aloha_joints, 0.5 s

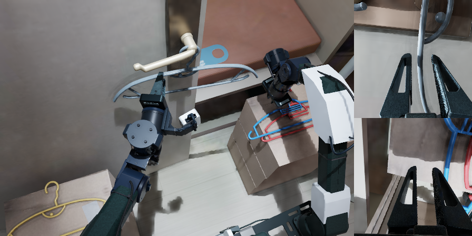R joints -9 134 -100 47 -6 76, 429 -422 168, 13 -12 -98, -99 -9 -12, 17. L joints -43 115 -87 -30 12 83, 444 -22 504, 86 -52 2, -5 -12 -99, 21. Camera 78 87 1119, 39 -16 -91, -38 -93 0
[-0.747, 2.000, -1.514, -0.530, 0.205, 1.454, 0.21, -0.158, 2.342, -1.740, 0.825, -0.103, 1.319, 0.17]

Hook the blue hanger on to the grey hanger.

[-0.763, 1.919, -1.377, -0.588, 0.221, 1.456, 0.21, -0.186, 2.342, -1.784, 0.952, -0.121, 1.278, 0.17]
